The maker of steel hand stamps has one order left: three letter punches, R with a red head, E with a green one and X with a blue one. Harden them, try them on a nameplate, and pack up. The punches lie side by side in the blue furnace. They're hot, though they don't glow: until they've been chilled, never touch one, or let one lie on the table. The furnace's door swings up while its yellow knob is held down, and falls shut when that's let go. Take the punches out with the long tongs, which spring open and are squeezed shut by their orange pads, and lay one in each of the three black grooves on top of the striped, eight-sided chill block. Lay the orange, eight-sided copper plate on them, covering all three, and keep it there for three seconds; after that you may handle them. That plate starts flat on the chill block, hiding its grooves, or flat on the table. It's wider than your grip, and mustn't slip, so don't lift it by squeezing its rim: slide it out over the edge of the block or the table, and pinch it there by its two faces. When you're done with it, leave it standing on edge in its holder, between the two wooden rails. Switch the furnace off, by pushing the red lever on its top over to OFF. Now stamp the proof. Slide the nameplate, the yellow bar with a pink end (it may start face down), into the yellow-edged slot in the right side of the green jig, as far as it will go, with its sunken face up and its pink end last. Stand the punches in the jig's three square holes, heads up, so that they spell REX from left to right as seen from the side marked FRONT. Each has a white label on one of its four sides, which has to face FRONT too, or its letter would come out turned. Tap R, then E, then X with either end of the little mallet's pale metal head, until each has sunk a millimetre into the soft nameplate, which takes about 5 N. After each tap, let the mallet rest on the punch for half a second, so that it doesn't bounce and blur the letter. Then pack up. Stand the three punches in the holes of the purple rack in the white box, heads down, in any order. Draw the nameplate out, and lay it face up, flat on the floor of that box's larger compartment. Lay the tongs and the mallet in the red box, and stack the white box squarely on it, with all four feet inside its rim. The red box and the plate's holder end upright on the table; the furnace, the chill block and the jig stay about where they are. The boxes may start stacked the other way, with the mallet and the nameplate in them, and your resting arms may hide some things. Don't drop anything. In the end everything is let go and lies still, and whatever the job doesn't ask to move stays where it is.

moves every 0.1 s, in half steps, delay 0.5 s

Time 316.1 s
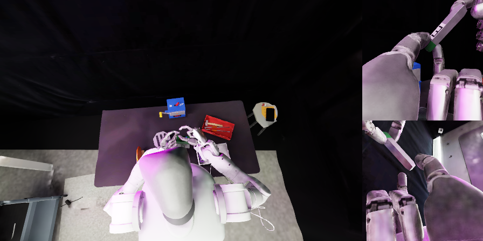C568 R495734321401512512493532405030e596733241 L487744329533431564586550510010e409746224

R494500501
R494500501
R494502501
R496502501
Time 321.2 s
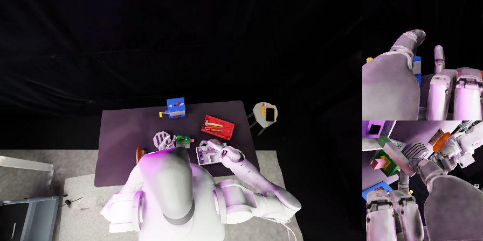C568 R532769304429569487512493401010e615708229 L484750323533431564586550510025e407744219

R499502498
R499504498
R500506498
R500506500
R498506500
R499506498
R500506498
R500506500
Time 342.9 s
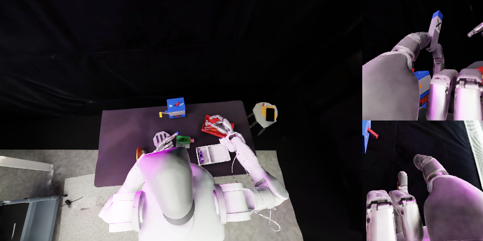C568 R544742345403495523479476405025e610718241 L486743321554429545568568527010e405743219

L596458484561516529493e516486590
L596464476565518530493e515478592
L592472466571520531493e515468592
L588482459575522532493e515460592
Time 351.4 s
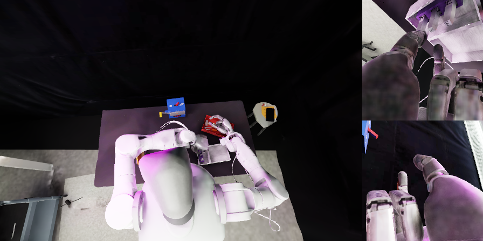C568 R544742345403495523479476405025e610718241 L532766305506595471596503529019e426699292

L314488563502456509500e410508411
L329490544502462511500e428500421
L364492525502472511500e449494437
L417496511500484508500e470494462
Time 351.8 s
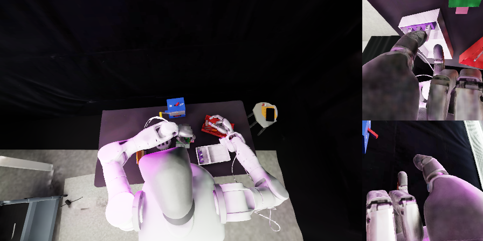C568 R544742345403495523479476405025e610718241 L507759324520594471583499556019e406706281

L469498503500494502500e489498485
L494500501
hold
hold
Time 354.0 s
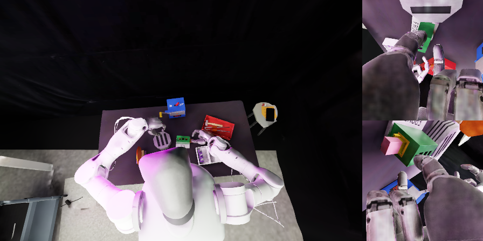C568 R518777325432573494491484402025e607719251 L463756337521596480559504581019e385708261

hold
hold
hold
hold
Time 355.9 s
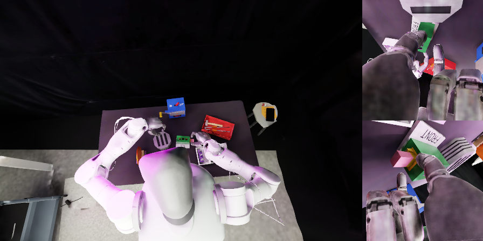C568 R517783323449586501492497400034e605720253 L463756337521596480559504581019e385708261

R496506499
R496506499
R498506500
R498506500e493514488
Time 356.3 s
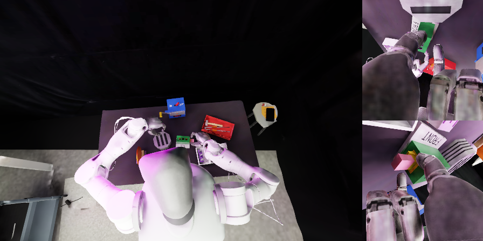C568 R517784323449586501492496400034e605722252 L463756338521596480559504581019e385708261

R498506500e493514488
R497508497
R498508500
R498506500
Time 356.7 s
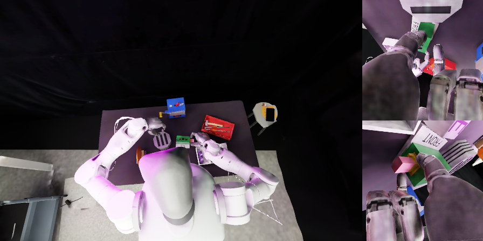C568 R517785323449586501492496400034e604723252 L463756338521596480559504581019e385708261

R498502500500500500465
R500500500500500500465
R500500500500500500484
R500500500500500500484
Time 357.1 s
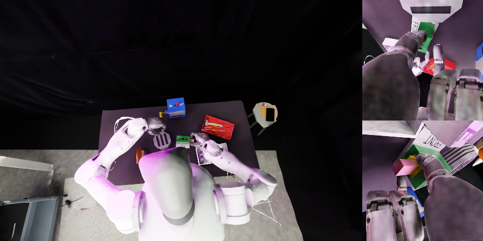C568 R516787323449586501492496400034e603724251 L463756338521596480559504581019e385708261

R500500500500500500484
hold
hold
hold
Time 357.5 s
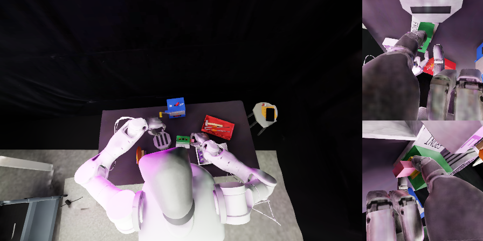C568 R516787323449586501492496400020e603724251 L463756338521596480559504581019e385708261

hold
R513500499
R523500497
R527500498
R529500499
R530500497
R530500497
R527500498
R525500498
R527500498
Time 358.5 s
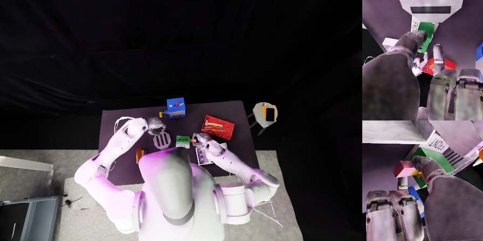C568 R521787323449586501492496400020e605722250 L463756338521596480559504581019e385708261

R529500499
R529500499
R529500499
R529500499
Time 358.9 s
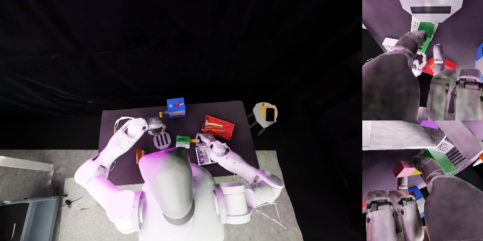C568 R527787322449586501492496400020e608718248 L463756338521596480559504581019e385708261

R529500499
R529500499
R527500498
R521480499
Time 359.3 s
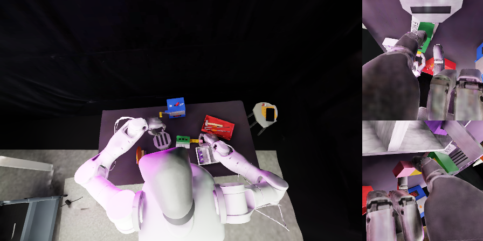C568 R532787322449586501493496400020e611715247 L463756338521596480559504581019e385708261

R515462499
R508442500
R504430499
R504426501
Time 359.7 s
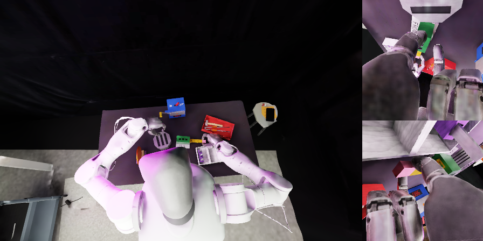C568 R538787321449586501493496400020e613710246 L463756338521596480559504581019e385708261

R502424500
R502456500
R502490500
hold
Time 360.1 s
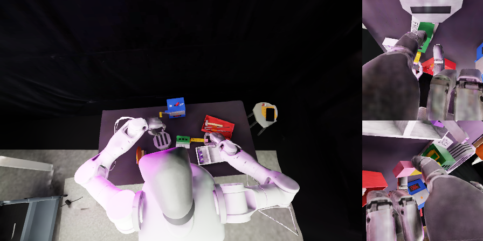C568 R541777321448586501492496400020e616703246 L463756338521596480559504581019e385708261

hold
R498500500500498500490e500502500
R496498501504494501490e499508496
R491494502506488501490e498516491
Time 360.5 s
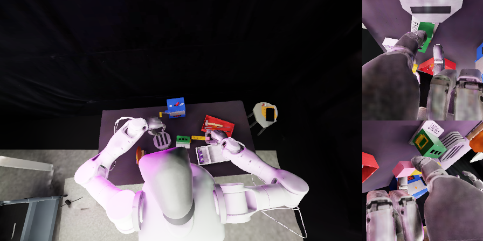C568 R541766321449586501493497400020e619694246 L463756338521596480559504581019e385708261

R490494500508484502490e495524486
R494496499510482502490e495530478
R505500497508482500490e494532472
R520502494507484497490e492532465
R535506490505484497490e492530457
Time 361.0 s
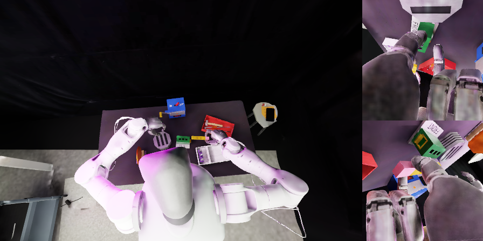C568 R540765322448586501496498400020e619695245 L463756338521596480559504581019e385708261

R551514483503488495490e491526451
R565520478500492490490e490522446
R575522470496494489490e491516444
R582522466495496488490e490508446
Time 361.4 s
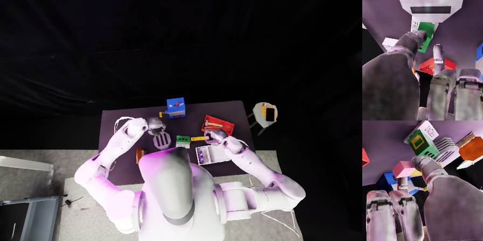C568 R541765322448586500509505401020e618701240 L463756338521596480559504581019e385708261

R581522464493500488490e491502451
R572518466492502490490e492500457
R556514470494500492490e493498468
R533508481495500495490e496498481
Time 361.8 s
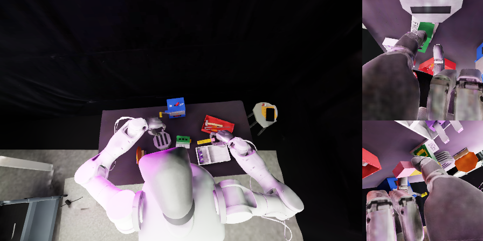C568 R553768318453588497518506402020e616706230 L463756338521596480559504581019e385708261

R512502493e499498494
hold
hold
hold
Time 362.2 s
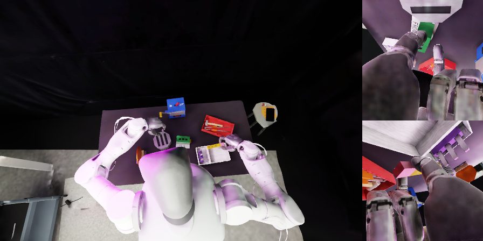C568 R569771311461592493519500402020e614707220 L463756338521596480559504581019e385708261

hold
R508512485500500498490e487516478
R521534456499504494490e460542441
R525538448497508493490e452544433
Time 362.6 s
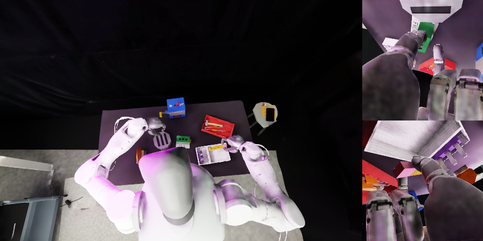C568 R572772309462592491518498402020e613707217 L463756338521596480559504581019e385708261

R513520472e473522465
R501504494
hold
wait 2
R500510500500502502490
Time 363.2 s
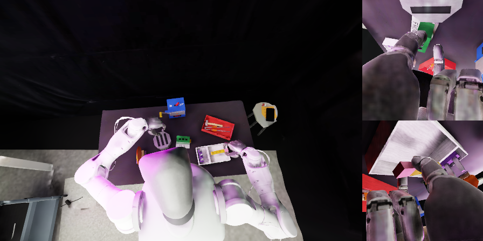C568 R576777302466594491515497401020e608713209 L463756338521596480559504581019e385708261

R498520501501502504490
R500522502e512488511
R500520500e517482514
R500518500
R500516500
R502516500
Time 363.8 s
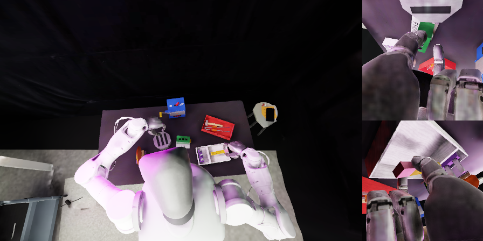C568 R576779302465593492515497401020e607714209 L463756338521596480559504581019e385708261

R500514500e511490513
R500512502e513486513
R502512500
R500510500
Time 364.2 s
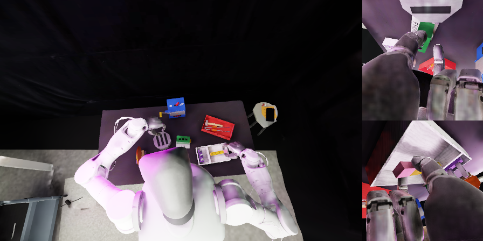C568 R575783302464593492514497401020e609712211 L463756338521596480559504581019e385708261

R500508500
R501508502
R500508502
R500506500e508492508
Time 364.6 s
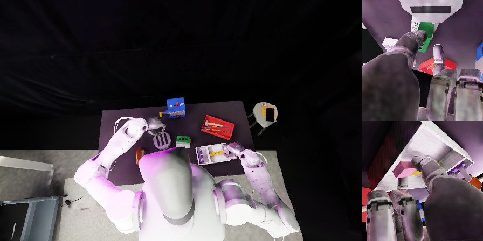C568 R575786302464593492514497401020e610711213 L463756338521596480559504581019e385708261

R500506500e508490510
R502508500
R502508500
R500506500
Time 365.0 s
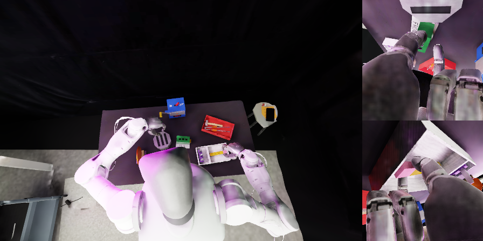C568 R575788302464593492514497401020e610712213 L463756338521596480559504581019e385708261

R500506500
R500508500
R500508500
R502508500e506494510
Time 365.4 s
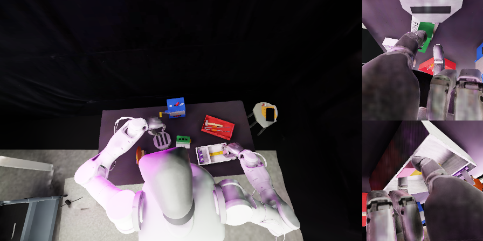C568 R575789302464593492514497401020e611711215 L463756338521596480559504581019e385708261

R502504500e508490510
R502502500500500500515
R500502500500500500515
R500500500500500500512
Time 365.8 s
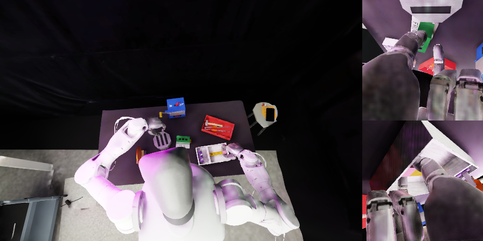C568 R575791302464593492514497401020e611711215 L463756338521596480559504581019e385708261

hold
hold
hold
hold
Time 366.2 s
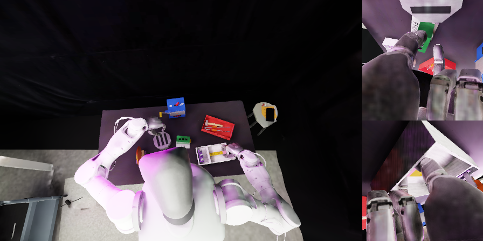C568 R575791302463593492514497401024e611710216 L463756338521596480559504581019e385708261

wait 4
R502474500
R504450501
R506444499
R504442499
R502448499498500500494
R500454498498500500494
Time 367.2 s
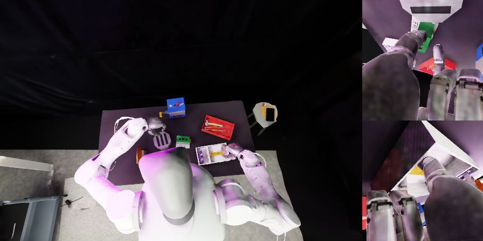C568 R575790302463593492514498401029e612710216 L463756338521596480559504581019e385708261

R500474500
R500494500
hold
hold
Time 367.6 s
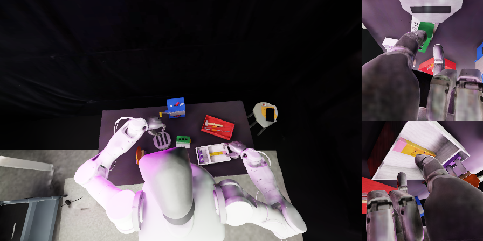C568 R576778302463593492514497401028e613705213 L463756338521596480559504581019e385708261

R498500500e499502498
R491500504502498500500e500504502
R482502508503496503500e500508508
R470502513505494505500e501512515
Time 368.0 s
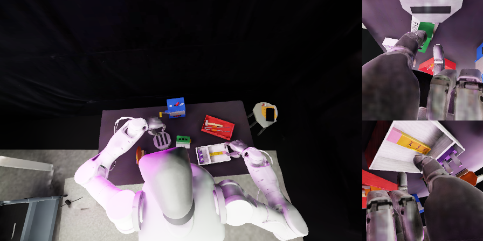C568 R576774302464593492514497401025e613703212 L463756338521596480559504581019e385708261

R461500517507492506500e501514521
R452498519507488506500e500516525
R446498520507486506500e501520531
R439496523508484508500e500518535
R435496524510484509500e501518539
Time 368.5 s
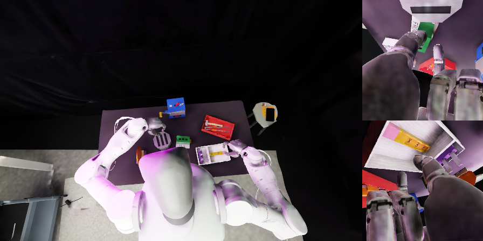C568 R573774303462592492516499401025e613705213 L463756338521596480559504581019e385708261

R433494523511482507500e500516543
R431492523511480505500e501514548
R429490520513478505500e500510551
R432488517514476503500e500506553
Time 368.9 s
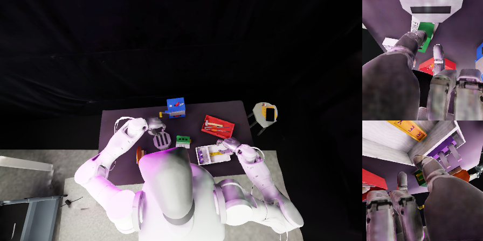C568 R563774307458591493525504403025e613708219 L463756338521596480559504581019e385708261

R437488514514476501500e502502554
R440490512515476499500e501498556
R446492510513476499500e501492556
R455492508513476497500e501488556
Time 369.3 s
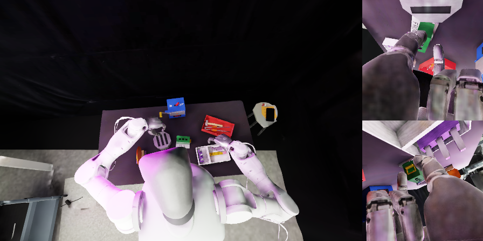C568 R549774312455589494538513408025e613712228 L463756338521596480559504581019e385708261

R463492508514476495500e500482551
R472494506514478493500e501478549
R482498506514480491500e502472546
R492500506514480491500e502468542
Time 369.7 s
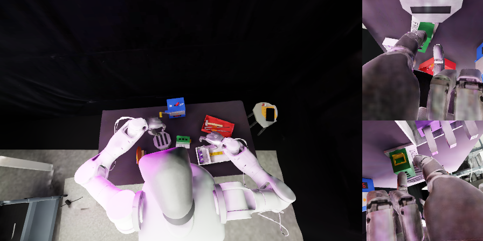C568 R536772315455589495553522418025e613712240 L463756338521596480559504581019e385708261

R502500509513482489500e501466537
R510502509513484489500e503464531
R519502509513486489500e504462528
R527502508511486488500e503462521
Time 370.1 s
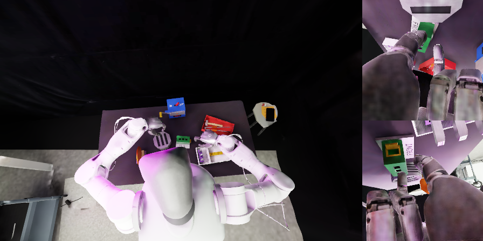C568 R529771317459591496567527431025e613708250 L463756338521596480559504581019e385708261

R530500511511488488500e504464517
R535500510511490488500e504464511
R538500511509492488500e504464507
R540500512509494490500e505466505
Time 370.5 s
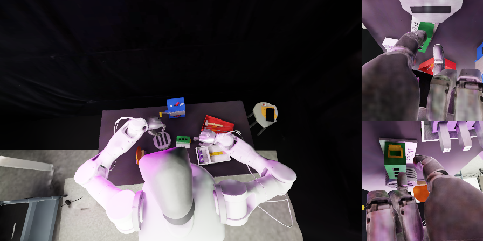C568 R530772319467594500577527442025e614700258 L463756338521596480559504581019e385708261

R541498510509496490500e504470501
R539496509508496492500e505472497
R537496509508496494500e505476497
R535498506506498493500e503478497
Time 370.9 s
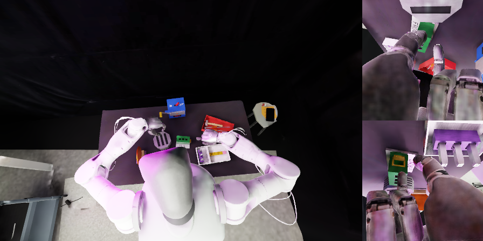C568 R537772321475597505584524451025e615693261 L463756338521596480559504581019e385708261

R532498505504498493500e503482495
R527496506505498495500e503484495
R524496504e503486495
R520496503503500497500e503490495
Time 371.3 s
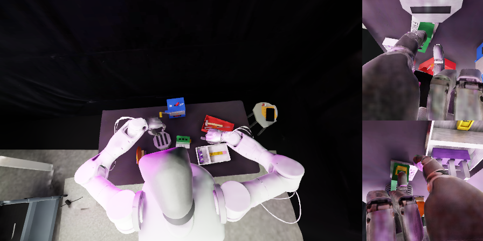C568 R546772323481598510587521455025e616687261 L463756338521596480559504581019e385708261

R514498501e501494496
R508500502e500496498
Re500498500
hold
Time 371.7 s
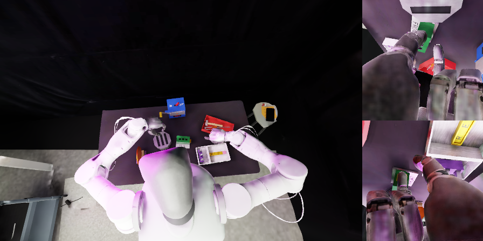C568 R552771324485598513588519457025e616683261 L463756338521596480559504581020e385708261

hold
hold
hold
R491508486500492500500e499500506
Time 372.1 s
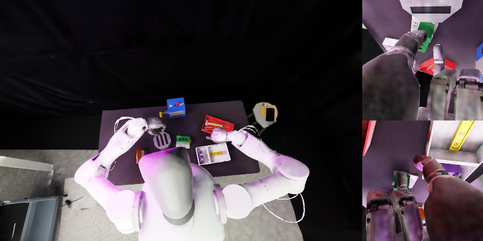C568 R555771325487598514588518456025e617682260 L463756338521596480559504581020e385708261

R476526453498474500500e494498517
R466544416496456499500e487494530
R472548395494446499500e483490537
R485540398492450498500e484488533
R498524432494468499500e489492522
R500510473498486500500e496496509
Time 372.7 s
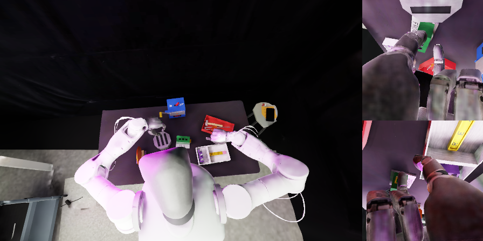C568 R554773322486598513590518461025e616681261 L463756338521596480559504581020e385708261

R499502496
hold
hold
hold
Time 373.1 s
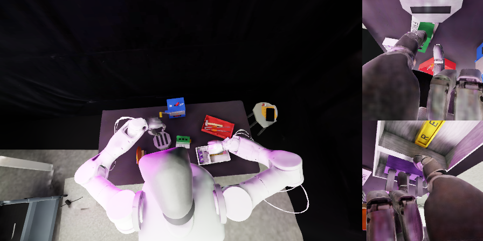C568 R549781304484599503598516493025e613680267 L463756338521596480559504581020e385708261

R500502500
R500506500
R500508500
R500506500
R500506500e490488518
R502508500e489486520
R501506502
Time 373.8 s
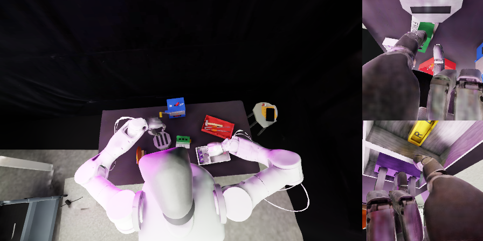C568 R549782302484599502599516497025e613679269 L463756338521596480559504581020e385708261

R500504500
R500504500
R500506500
R500508500e490492516
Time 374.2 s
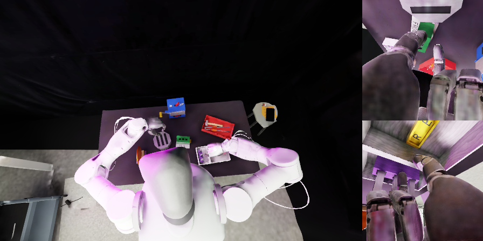C568 R549784301484599502599516497025e612679271 L463756338521596480559504581020e385708261

R500508502e488492518
R499504504
R498504500
R498506500
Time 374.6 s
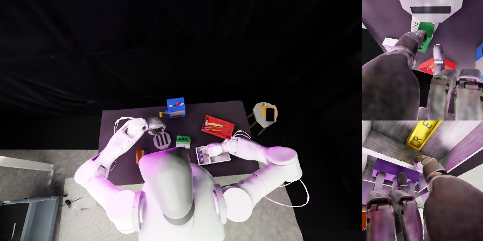C568 R549785301484599502599516497025e611679272 L463756338521596480559504581020e385708261

R500506500
R500506500
R500506502
R500506502
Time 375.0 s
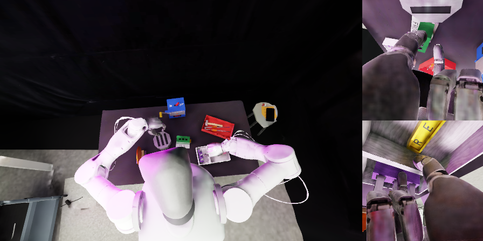C568 R549786302484599502599516497025e609678275 L463756338521596480559504581020e385708261

R500506500
R500506500
R500506502
R500506502
